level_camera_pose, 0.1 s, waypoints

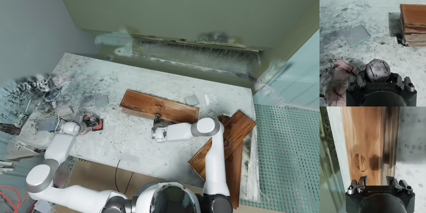R -21 1222 553, -14 66 74, -21 71 -68, 49. L -498 1206 507, 14 82 55, 97 0 -24, 63. Camera 1355, 1 88 47, 100 -1 0
R495806388486566574479571432049 L375802377514582555597500476063

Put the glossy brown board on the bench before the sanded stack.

R494803386487565574479572433050 L375802377514582556597500476022
